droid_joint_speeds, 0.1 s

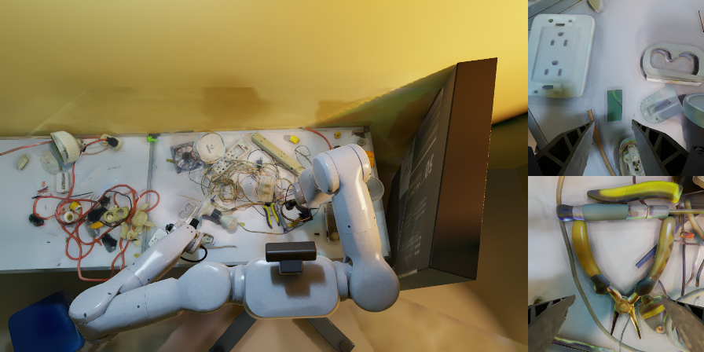R joints -151 103 102 -113 93 4 5, 279 -90 57, -1 1 -100, 97 24 -1, 81. L joints -2 14 49 -135 -135 -17 62, 179 360 68, 13 22 -97, 87 -50 0, 35. Camera 7 51 1341, 31 0 -95, -3 -100 -2

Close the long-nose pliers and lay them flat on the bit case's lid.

[-0.01, 0.03, 0.01, -0.01, 0.05, -0.01, -0.02, 0.00, 0.00, 0.00, 0.00, 0.00, 0.00, 0.00, 0.00, 0.56]
